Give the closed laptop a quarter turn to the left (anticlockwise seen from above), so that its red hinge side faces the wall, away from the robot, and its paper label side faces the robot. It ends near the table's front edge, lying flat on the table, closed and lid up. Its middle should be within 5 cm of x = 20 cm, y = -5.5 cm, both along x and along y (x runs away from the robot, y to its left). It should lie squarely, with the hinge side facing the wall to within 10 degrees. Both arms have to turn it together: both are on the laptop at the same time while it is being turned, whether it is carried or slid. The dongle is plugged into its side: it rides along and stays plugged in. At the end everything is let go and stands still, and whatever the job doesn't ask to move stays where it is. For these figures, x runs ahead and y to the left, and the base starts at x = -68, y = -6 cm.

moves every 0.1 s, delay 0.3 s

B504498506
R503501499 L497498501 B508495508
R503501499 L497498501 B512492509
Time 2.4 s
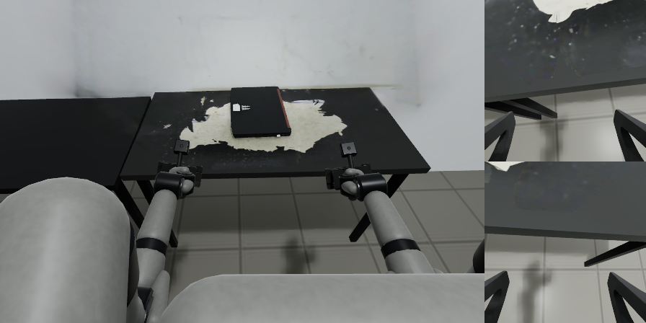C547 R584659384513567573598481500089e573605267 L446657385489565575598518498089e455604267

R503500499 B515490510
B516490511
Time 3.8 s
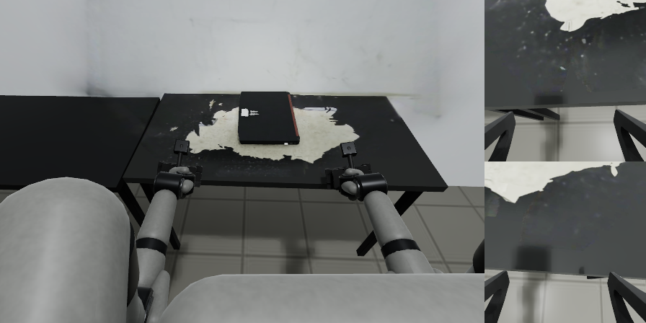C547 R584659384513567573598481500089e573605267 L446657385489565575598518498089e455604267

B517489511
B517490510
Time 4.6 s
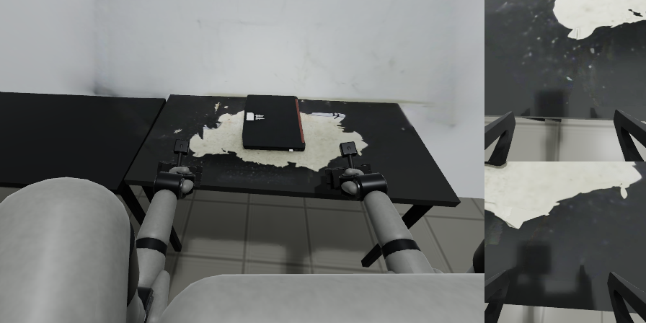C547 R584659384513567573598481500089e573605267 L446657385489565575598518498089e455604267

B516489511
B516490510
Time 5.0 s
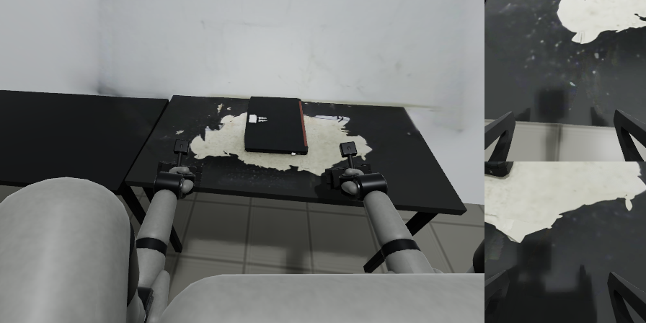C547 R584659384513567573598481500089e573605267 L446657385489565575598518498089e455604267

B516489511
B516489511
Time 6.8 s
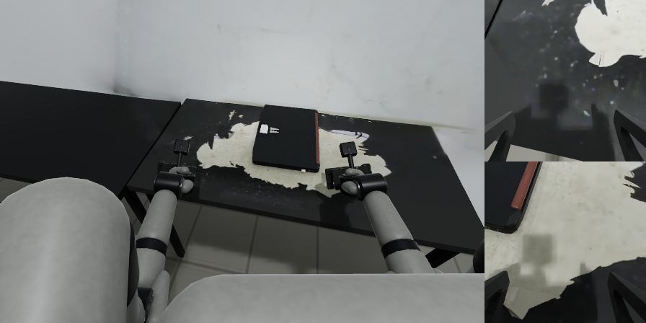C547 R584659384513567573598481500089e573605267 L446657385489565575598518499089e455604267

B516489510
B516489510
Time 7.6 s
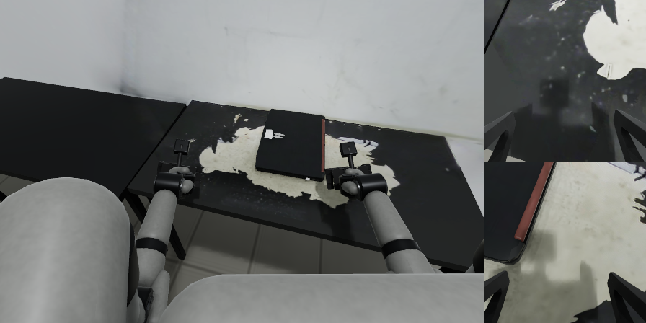C547 R584659384513567573598481500089e573605267 L446657385489565575598518499089e455604267

B516489511
B516489511
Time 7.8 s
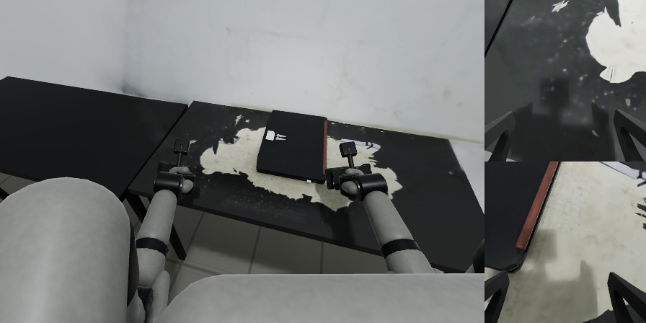C547 R584659384513567573598481500089e573605267 L446657385489565575598518499089e455604267

B515489510
B515489510
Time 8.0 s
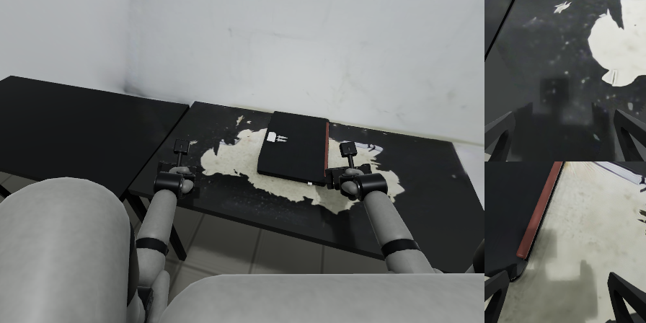C547 R584659384513567573598481500089e573605267 L446657385489565575598518499089e455604267

B515489511
B516490511
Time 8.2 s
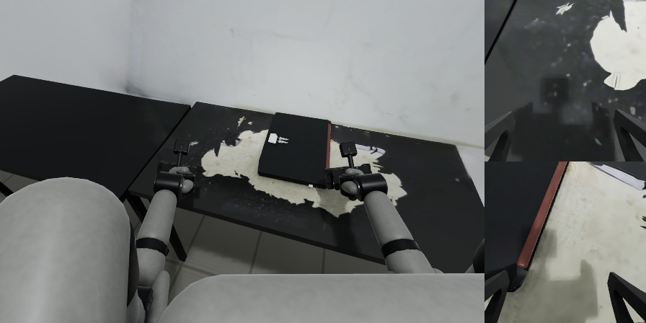C547 R584659384513567573598481500089e573605267 L446657385489565575598518499089e455604267

B516490511
B516490510
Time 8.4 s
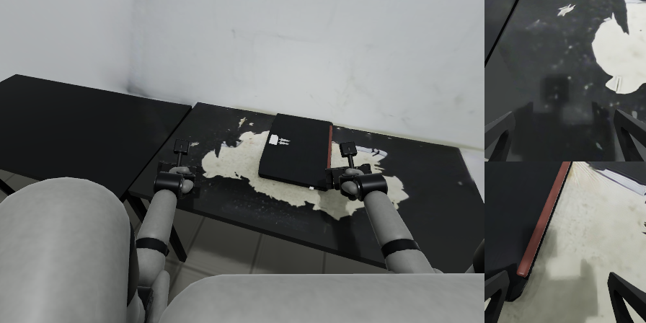C547 R584659384513567573598481500089e573605267 L446657385489565575598518499089e455604267

B516489510
B516489511
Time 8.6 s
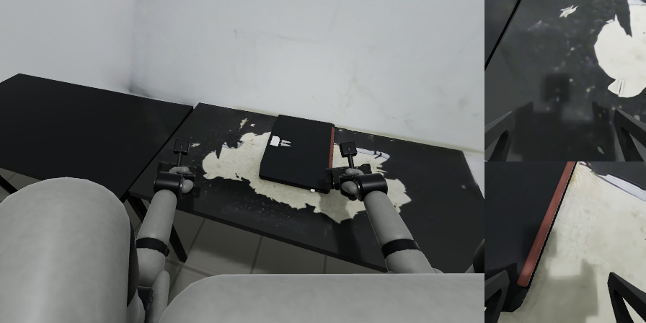C547 R584659384513567573598481500089e573605267 L446657385489565575598518499089e455604267

B516489511
B516489511
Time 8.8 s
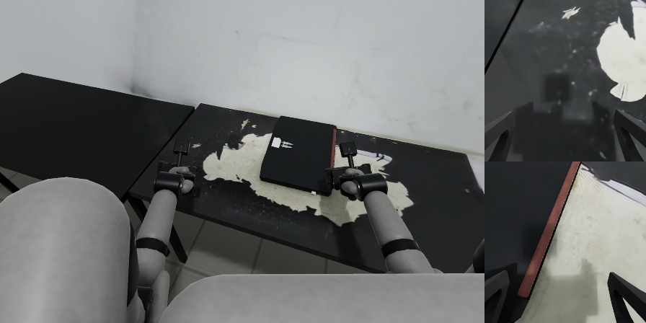C547 R584659384513567573598481500089e573605267 L446657385489565575598518499089e455604267

B516489511
B516489511
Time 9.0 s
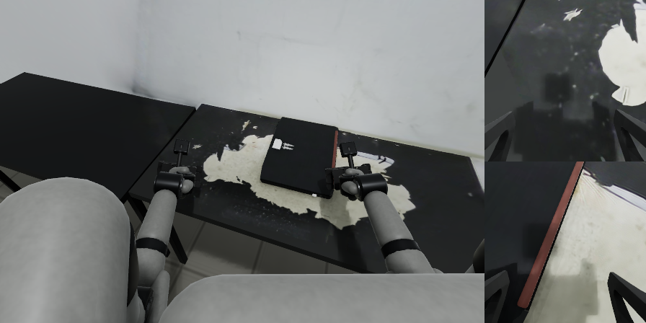C547 R584659384513567573598481500089e573605267 L446657385489565575598518499089e455604267

B516489511
B516490511
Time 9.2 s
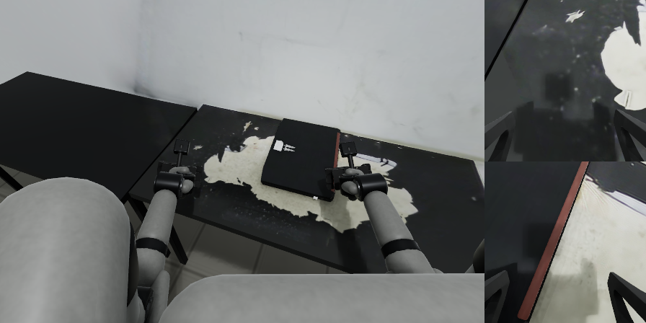C547 R584659384513567573598481500089e573605267 L446657385489565575598518499089e455604267

B516490511
B515490510
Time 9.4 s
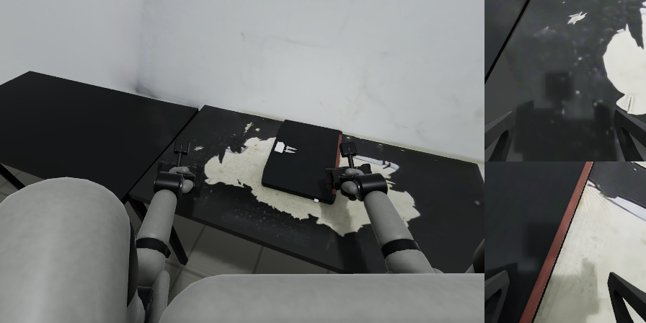C547 R584659384513567573598481500089e573605267 L446657385489565575598518499089e455604267

B515489510
B515489510
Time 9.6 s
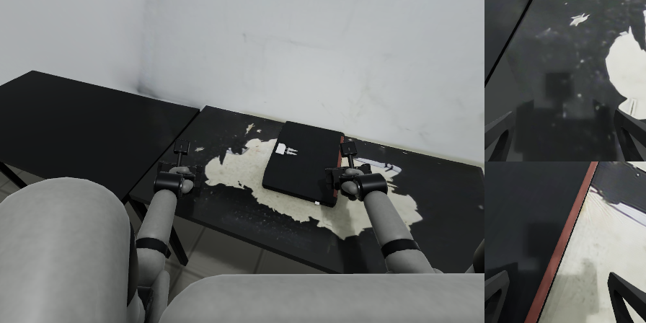C547 R584659384513567573598481500089e573605267 L446657385489565575598518499089e455604267

B516489511
B516489511
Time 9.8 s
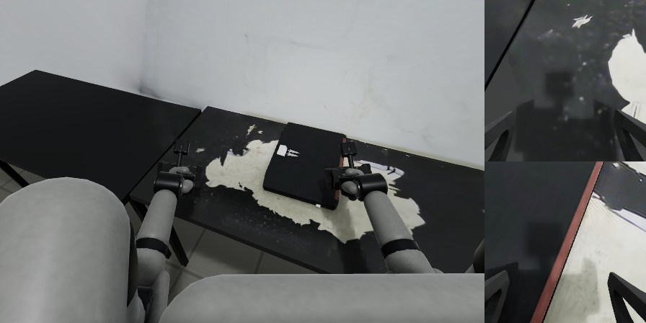C547 R584659384513567573598481500089e573605267 L446657385489565575598518499089e455604267

B516489511
B516489511
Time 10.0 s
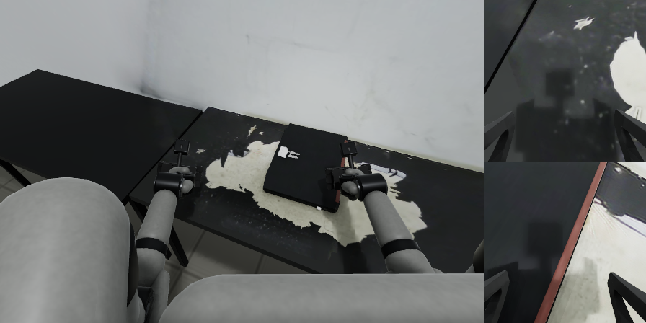C547 R584659384513567573598481500089e573605267 L446657385489565575598518499089e455604267

B516489511
B516489511
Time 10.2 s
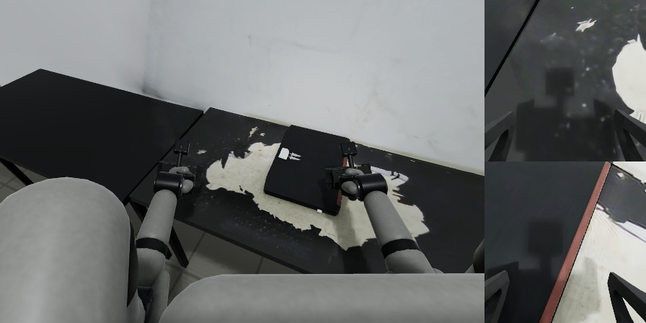C547 R584659384513567573598481500089e573605267 L446657385489565575598518499089e455604267

B516490511
B516490511
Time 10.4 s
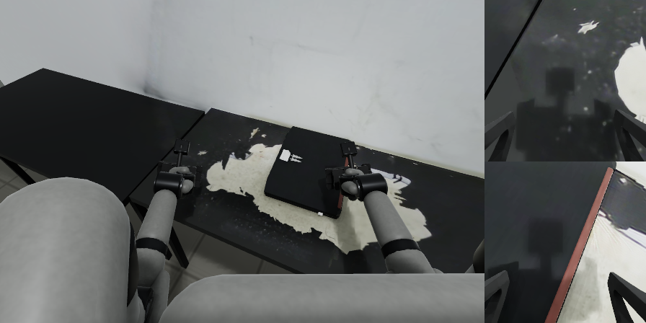C547 R584659384513567573598481500089e573605267 L446657385489565575598518499089e455604267

B515490511
B515489511
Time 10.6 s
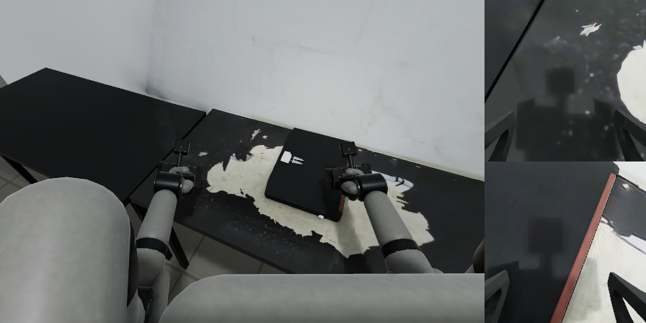C547 R584659384513567573598481500089e573605267 L446657385489565575598518499089e455604267

B515489511
B516489510
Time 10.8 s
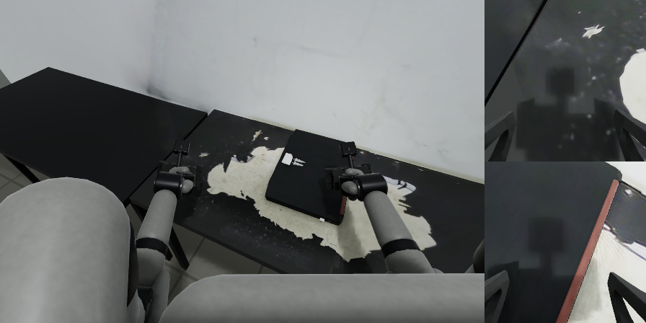C547 R584659384513567573598481500089e573605267 L446657385489565575598518499089e455604267

B516489510
B516489511
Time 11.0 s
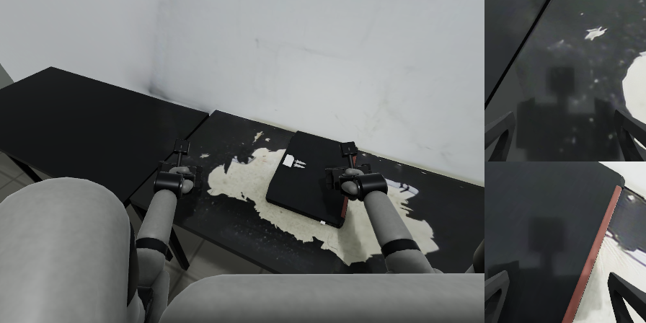C547 R584659384513567573598481500089e573605267 L446657385489565575598518499089e455604267

B516489511
B516489511
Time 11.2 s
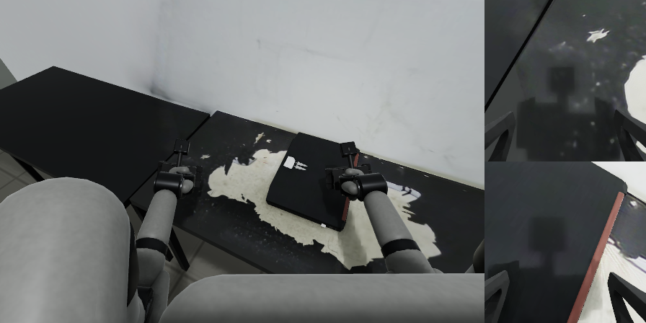C547 R584659384513567573598481500089e573605267 L446657385489565575598518499089e455604267

B516489511
B516489511
